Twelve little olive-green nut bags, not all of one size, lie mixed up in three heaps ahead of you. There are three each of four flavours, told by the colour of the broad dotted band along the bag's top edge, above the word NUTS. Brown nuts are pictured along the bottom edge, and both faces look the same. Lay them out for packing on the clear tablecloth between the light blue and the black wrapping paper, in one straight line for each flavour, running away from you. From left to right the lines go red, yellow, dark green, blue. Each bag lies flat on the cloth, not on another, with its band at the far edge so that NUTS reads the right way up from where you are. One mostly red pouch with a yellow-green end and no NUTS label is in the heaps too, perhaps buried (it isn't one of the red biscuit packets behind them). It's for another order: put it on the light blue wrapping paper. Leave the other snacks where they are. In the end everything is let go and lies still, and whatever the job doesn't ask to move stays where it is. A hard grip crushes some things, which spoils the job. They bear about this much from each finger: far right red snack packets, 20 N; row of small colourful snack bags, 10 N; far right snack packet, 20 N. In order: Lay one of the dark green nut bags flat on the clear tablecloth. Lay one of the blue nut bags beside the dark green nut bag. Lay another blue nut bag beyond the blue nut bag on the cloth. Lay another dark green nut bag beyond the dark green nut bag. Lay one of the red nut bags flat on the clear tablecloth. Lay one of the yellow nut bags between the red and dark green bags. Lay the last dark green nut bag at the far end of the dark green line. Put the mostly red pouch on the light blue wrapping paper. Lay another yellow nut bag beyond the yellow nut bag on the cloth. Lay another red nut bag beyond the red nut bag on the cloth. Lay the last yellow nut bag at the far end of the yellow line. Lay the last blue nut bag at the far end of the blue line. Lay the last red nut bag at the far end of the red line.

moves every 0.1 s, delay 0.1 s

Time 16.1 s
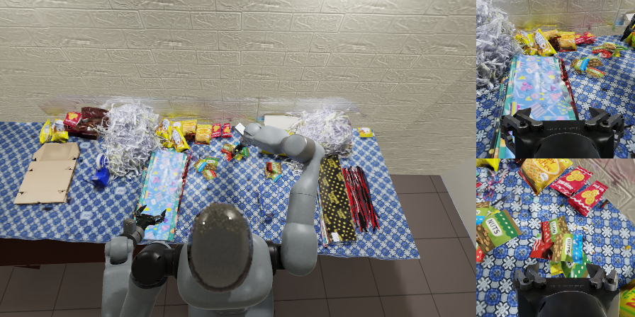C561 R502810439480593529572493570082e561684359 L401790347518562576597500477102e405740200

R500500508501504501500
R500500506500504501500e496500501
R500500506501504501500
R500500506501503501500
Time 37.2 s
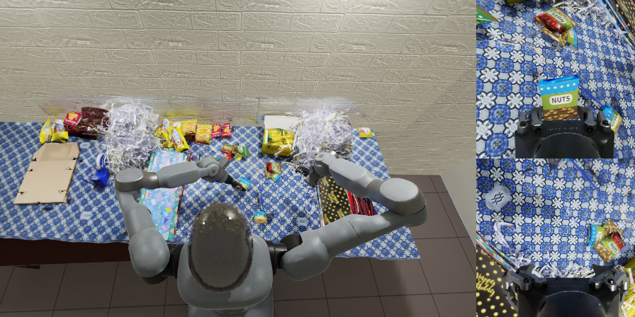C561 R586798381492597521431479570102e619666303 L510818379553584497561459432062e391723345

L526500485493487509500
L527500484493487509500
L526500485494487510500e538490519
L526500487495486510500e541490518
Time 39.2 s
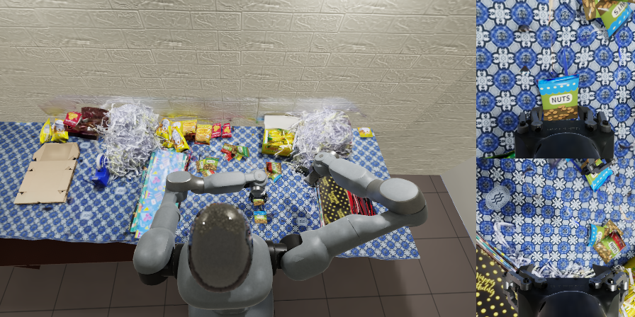C561 R586798381492597521431479570102e619666303 L532832364512599497599488492062e434741350

L500500502500500500512
L501499502501499500508
L501499502
hold
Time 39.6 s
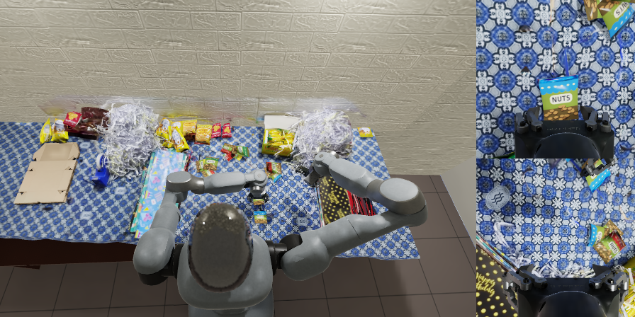C561 R586798381492597521431479570102e619666303 L531833365511599497599488493073e434741349

hold
hold
L500495501
L499491500
L499484500
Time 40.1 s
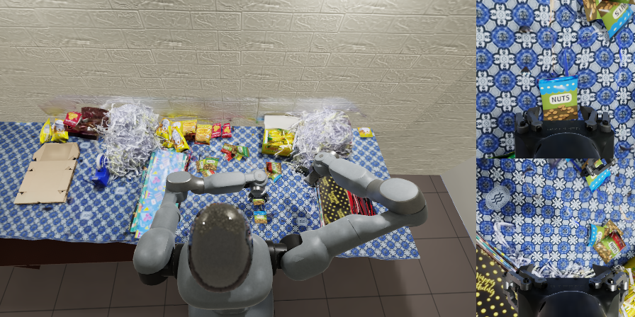C561 R586798381492597521431479570102e619666303 L531832365511599497599488493073e433741350

L498480501
L492471507
L485465512
L478472520502501500500
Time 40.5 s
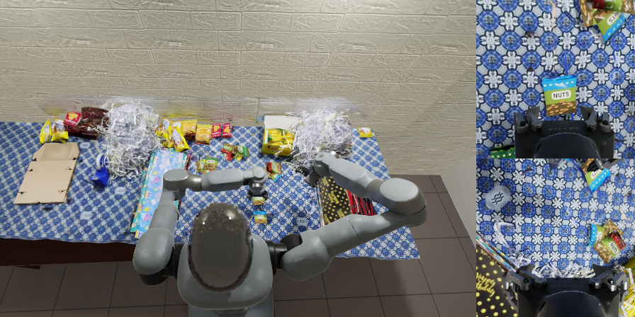C561 R586798381492597521431479570102e619666303 L529823366511599497599489493073e430738351

L475483521503501501500
L473490519
L474492520503501501521
L472496523504501501521
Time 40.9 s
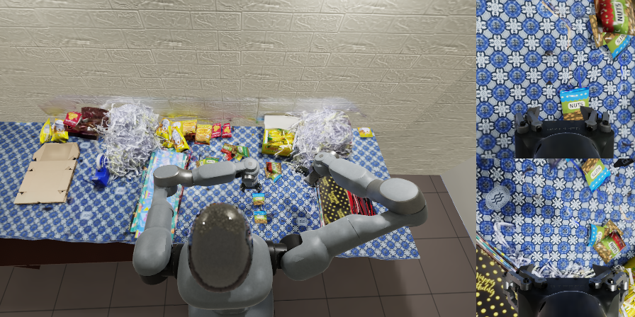C561 R586798381492597521431479570102e619666303 L519816374510599500599490492076e422733353

L472499522503501501515
L471499521503501501500
L471499522504501501500
L471500521504501502500
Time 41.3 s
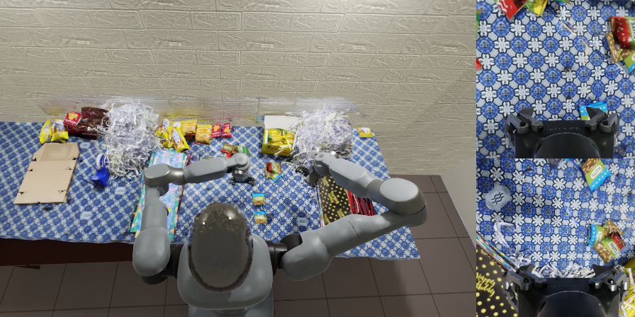C561 R586798381492597521431479570102e619666303 L508815384509599505599491490094e414730352

L472500521503501502500
L471499522503501501500e483485499
L470499523503500501500e482483499
L469500523504500502500
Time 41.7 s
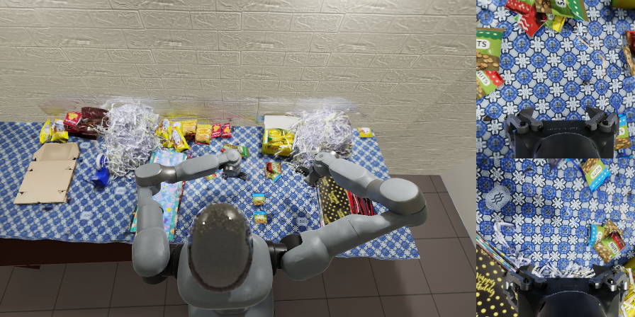C561 R586798381492597521431479570102e619666303 L497815393508599509599493488094e407726351

L470500523504501502500
L470500522503501502500
L470499523503500502500
L470500523503500502500e486486497
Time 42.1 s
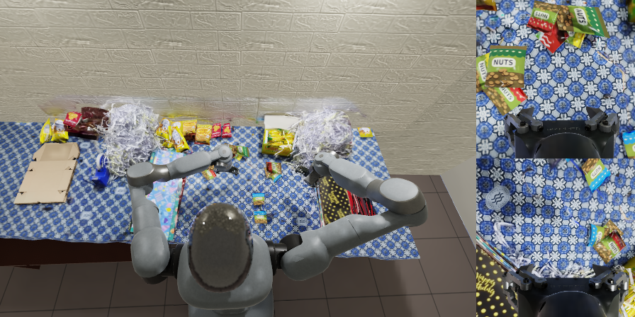C561 R586798381492597521431479570102e619666303 L486815402506599514599496487094e400722350

L470500522503500502500e487485497
L469499523504501502500
L470500521504501502500
L478501515503500502500
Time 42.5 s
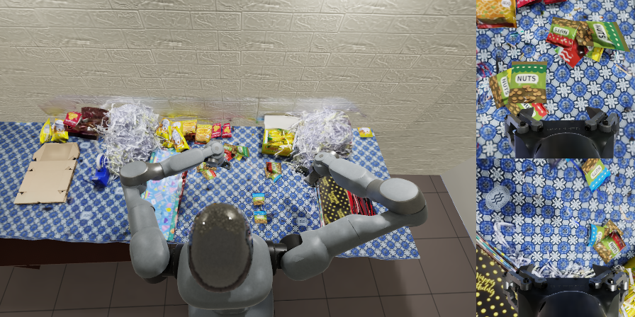C561 R586798381492597521431479570102e619666303 L475814411505598519599498485094e396718349

L482500513503500501500e494486500
L484500512503501501500e494483500
L481499512504500502500
L487500509503500502500
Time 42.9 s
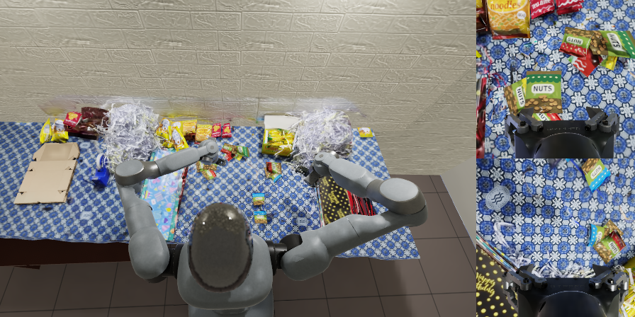C561 R586798381492597521431479570102e619666303 L468814417503597524599500485094e393714348

L489500507503501502500
L492500506e499486502
L492500504502500501500e500483503
L493499505
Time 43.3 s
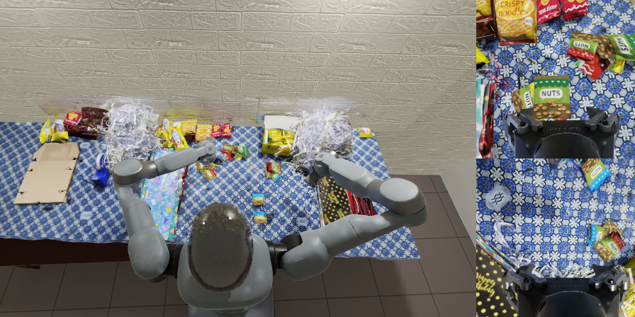C561 R586798381492597521431479570102e619666303 L464814419502596527599503484094e391712348

L494500503501501501500
L494500504502501501500
L493500504e501487502
L495500502e502485503
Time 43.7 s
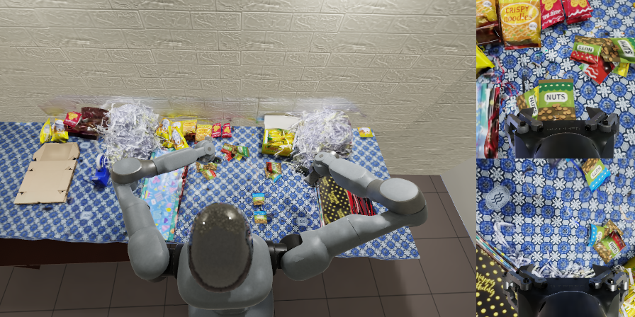C561 R586798381492597521431479570102e619666303 L463814421501596529599504483094e391710348

L496499502
hold
hold
hold
